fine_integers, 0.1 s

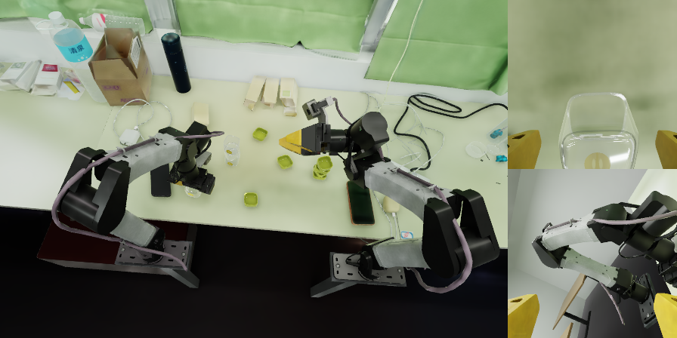R 226 -39 293, -11 99 7, 47 12 -88, 79. L 207 225 33, -1 0 -100, -24 -97 0, 77. Camera -161 25 852, 48 1 -88, 7 -100 2
22636,-3920,29266,-14357,-4527,-3082,7887,20735,22456,3282,-31177,3859,188,7661

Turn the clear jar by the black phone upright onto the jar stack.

22615,-3916,29247,-14358,-4546,-3061,7870,20700,22466,3054,-31211,3571,306,7576
